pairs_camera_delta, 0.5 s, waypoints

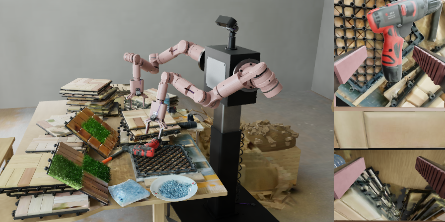R -198 -26 2332, -1 94 35, -96 9 -27, 81. L -76 136 1901, -21 96 19, -86 -27 43, 76. Camera 908, 0 -94 -34

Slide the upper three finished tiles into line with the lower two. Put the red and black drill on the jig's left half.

R: position x=+1 y=+42 z=+15 rotation rx=-0.2 ry=+0.1 rz=-0.6 | L: position x=-15 y=+32 z=+6 rotation rx=+6.8 ry=+3.5 rz=-2.2 grip=-1
